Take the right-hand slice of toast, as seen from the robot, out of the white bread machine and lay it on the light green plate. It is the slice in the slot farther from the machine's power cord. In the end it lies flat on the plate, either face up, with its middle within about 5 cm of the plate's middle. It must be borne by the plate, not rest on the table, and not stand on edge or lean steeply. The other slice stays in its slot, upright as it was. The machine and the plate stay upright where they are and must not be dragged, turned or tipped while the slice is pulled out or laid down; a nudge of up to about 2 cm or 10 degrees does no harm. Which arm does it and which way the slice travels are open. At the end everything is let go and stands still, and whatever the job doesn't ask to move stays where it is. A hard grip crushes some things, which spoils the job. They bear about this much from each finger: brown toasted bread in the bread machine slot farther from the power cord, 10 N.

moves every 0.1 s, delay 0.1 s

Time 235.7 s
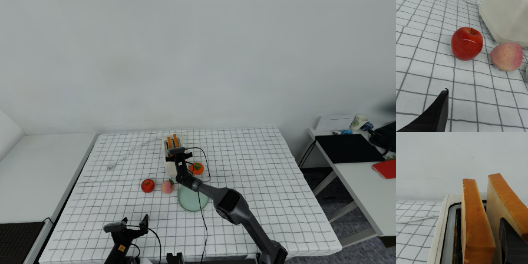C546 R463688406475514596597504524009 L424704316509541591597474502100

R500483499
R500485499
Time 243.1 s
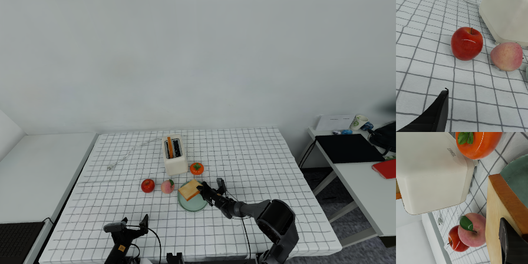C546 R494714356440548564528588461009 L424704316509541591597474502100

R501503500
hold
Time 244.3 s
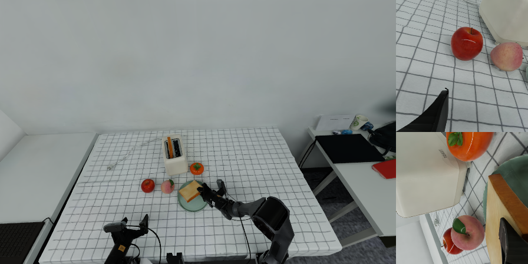C546 R494719356440548564528587460009 L424704316509541591597474502100

R499506500500500500509
R499504500500500500509
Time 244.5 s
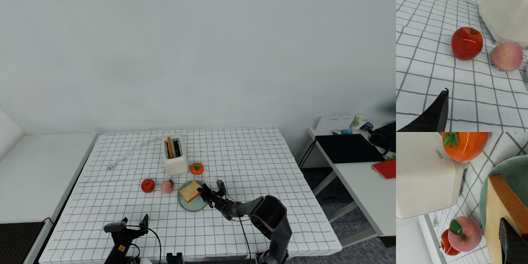C546 R494720356440548564528587461010 L424704316509541591597474502100

R500505500500500500519
R500505500500500500515
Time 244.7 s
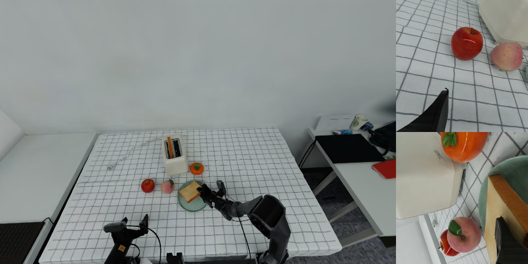C546 R494721356440548564528587461020 L424704316509541591597474502100

R503504495500500500507
R507502489
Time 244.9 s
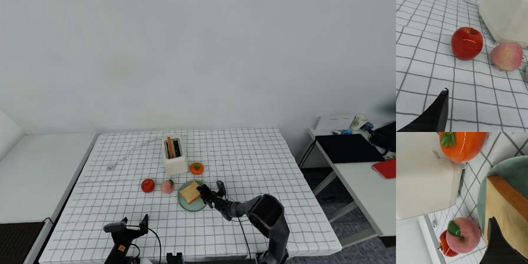C546 R494722356440548564528588461031 L424704316509541591597474502100

R510500485
R511497482
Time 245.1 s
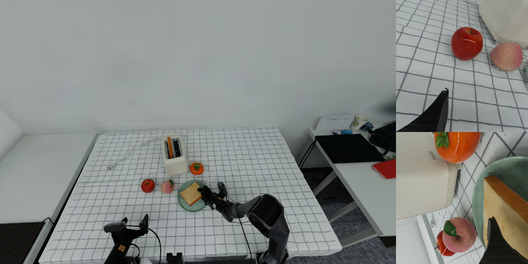C546 R496723354440549564529587460031 L424704316509541591597474502100

R512492481
R512490480
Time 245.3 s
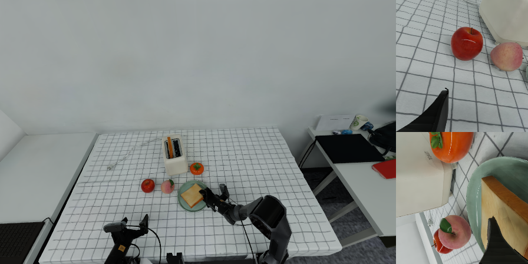C546 R498723351440549563529587460031 L424704316509541591597474502100

R513481479
R515472478
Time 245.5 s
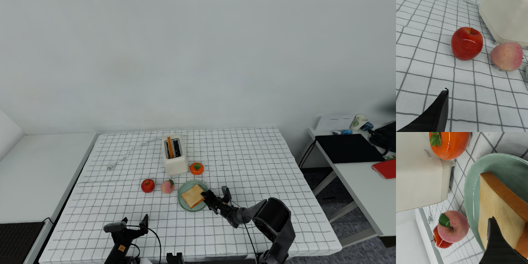C546 R500722348440549563529587460031 L424704316509541591597474502100

R512467481501500500518
R510469484499500499518
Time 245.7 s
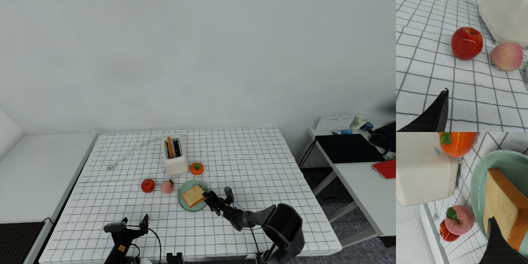C546 R503716345439546564527588462036 L424704316509541591597474502100

R507477489498500498510
R505483491498500498500
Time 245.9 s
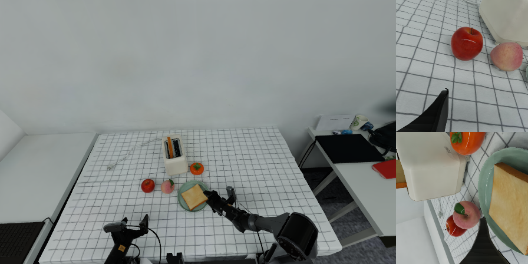C546 R504710343439546565527589462049 L424704316509541591597474502100

R502491495
R499494497
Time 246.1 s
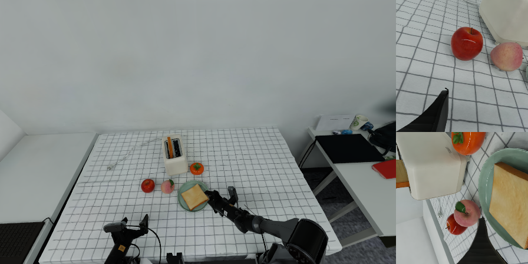C546 R506708341440547564528588461051 L424704316509541591597474502100

R498496498
R497496499
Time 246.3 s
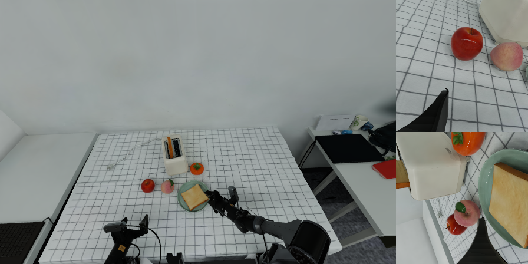C546 R506708341440548564528588461051 L424704316509541591597474502100

R497497499
R497497499
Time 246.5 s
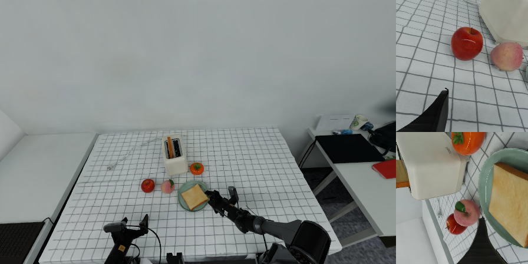C546 R506708341440548564528588461051 L424704316509541591597474502100

R498497499
R499498500
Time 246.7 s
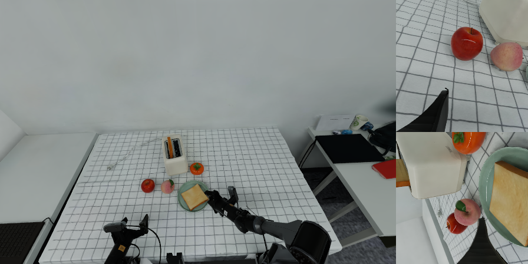C546 R505707341440548564528588461051 L424704316509541591597474502100

hold
hold
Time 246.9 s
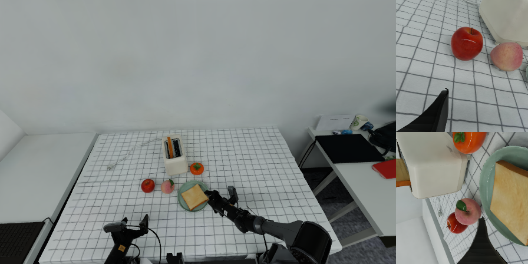C546 R505707341440548564528588461051 L424704316509541591597474502100

hold
hold
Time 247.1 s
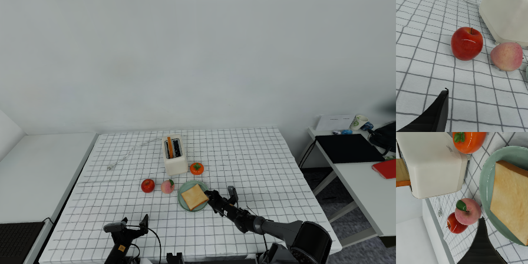C546 R505707341440548564528588461051 L424704316509541591597474502100

hold
hold
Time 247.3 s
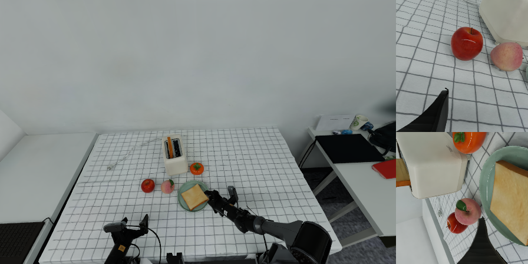C546 R505707341440548564528588461051 L424704316509541591597474502100

hold
hold
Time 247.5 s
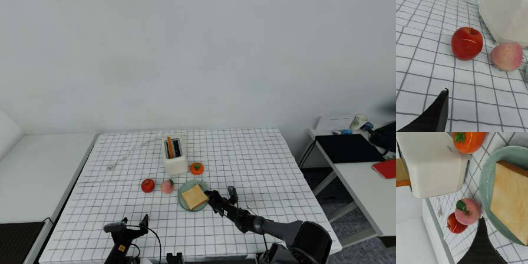C546 R505707341440548564528588461051 L424704316509541591597474502100

hold
hold
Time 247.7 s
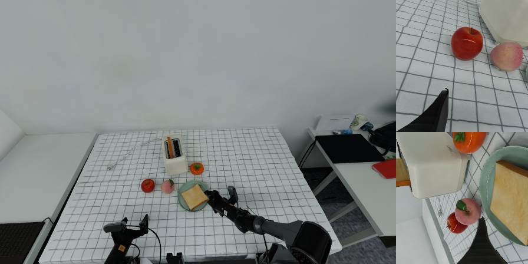C546 R505707341440548564528588461051 L424704316509541591597474502100

hold
hold
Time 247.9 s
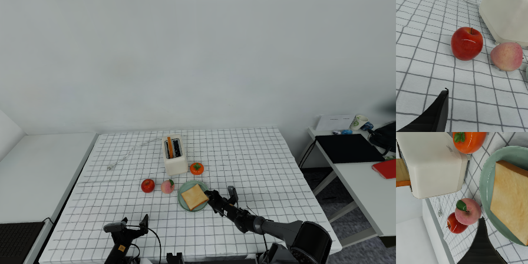C546 R505707341440548564528588461051 L424704316509541591597474502100

hold
hold
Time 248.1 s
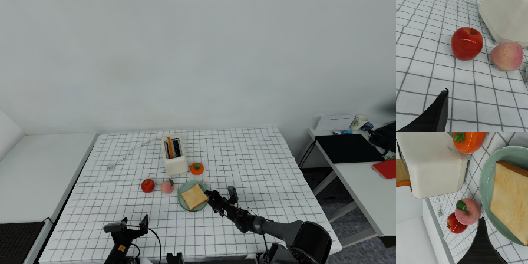C546 R505707341440548564528588461051 L424704316509541591597474502100

done
